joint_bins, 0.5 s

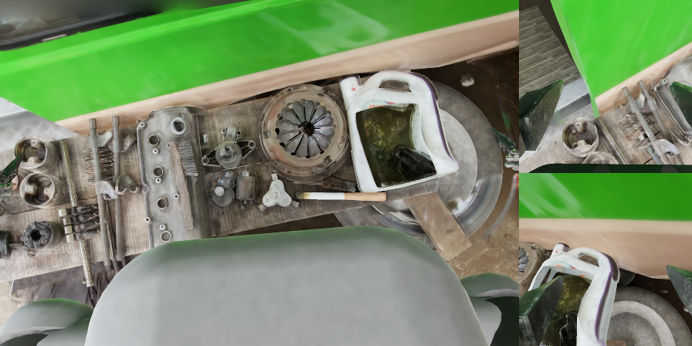R joints -109 64 86 114 21 -24 -59, 302 -453 293, 75 31 -59, 39 -92 2, 88. L joints 95 -70 -88 -115 -8 27 73, 304 450 298, 76 -31 -57, -39 -92 -1, 88. Camera 105 7 1120, 15 -1 -99, -6 -100 0

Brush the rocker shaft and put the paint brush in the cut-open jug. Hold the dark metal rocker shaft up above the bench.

121 129 120 118 119 165 117 231 147 160 141 150 116 76 134 233
